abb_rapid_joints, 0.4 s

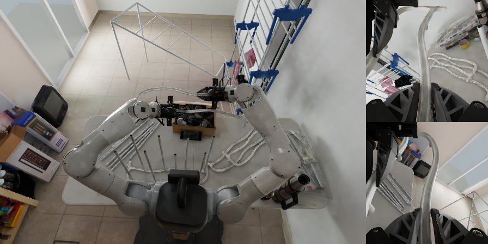R joints 55 -45 -31 -81 74 3 57, 487 -60 628, 35 80 -49, 80 1 60, 14. L joints 106 45 -127 -106 -85 -3 -38, 421 13 570, 34 -82 -47, -80 0 -60, 14. Camera -193 -2 1379, 56 2 -83, 6 -100 1
T_ROB_R: MoveAbsJ [55.4,-45.2,-31.4,-80.6,73.8,3.0,56.6], vmax, fine, tool0;
T_ROB_R: g_MoveTo 14.3;
T_ROB_L: MoveAbsJ [106.0,45.3,-127.0,-106.4,-84.6,-2.9,-38.2], vmax, fine, tool0;
T_ROB_L: g_MoveTo 14.4;

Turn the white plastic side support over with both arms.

T_ROB_R: MoveAbsJ [60.7,-39.9,-30.4,-89.3,64.5,-2.9,46.7], vmax, fine, tool0;
T_ROB_R: g_MoveTo 0.0;
T_ROB_L: MoveAbsJ [102.2,41.8,-125.5,-113.3,-71.9,-7.9,-23.6], vmax, fine, tool0;
T_ROB_L: g_MoveTo 0.0;
